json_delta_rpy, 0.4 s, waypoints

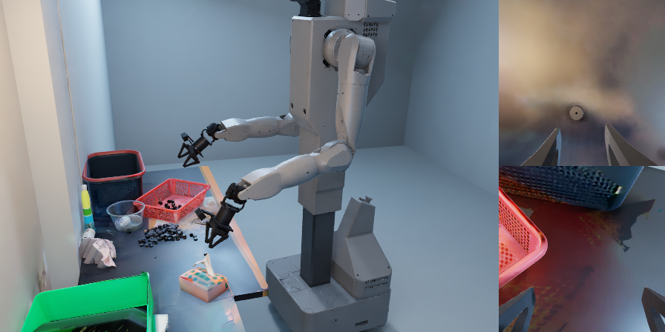R 598 -295 139, 77 -8 -63, 2 -99 15, 89. L 666 358 44, 52 -1 -85, 0 -100 1, 36. Base. Camera 1083 1792 884, -35 -87 -34, -93 37 0

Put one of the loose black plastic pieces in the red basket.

{"left": {"position": {"x": 17.8, "y": 13.4, "z": -25.7}, "rotation": {"roll": 0.7, "pitch": -0.3, "yaw": 0.6}}, "base": {"forward": -0.1, "left": 0.0, "turn_left": 0.0}}
